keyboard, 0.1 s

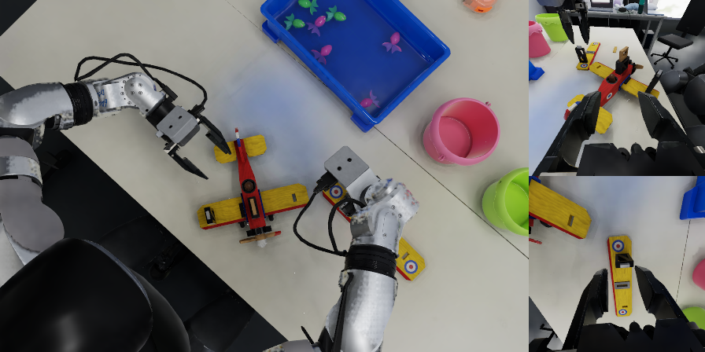R 154 823 69, -15 98 12, 74 3 67, 40. L -82 809 126, 70 34 -63, -67 -1 -74, 49. Camera 905, 0 99 13, 100 0 0

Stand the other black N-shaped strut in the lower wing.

R> a1
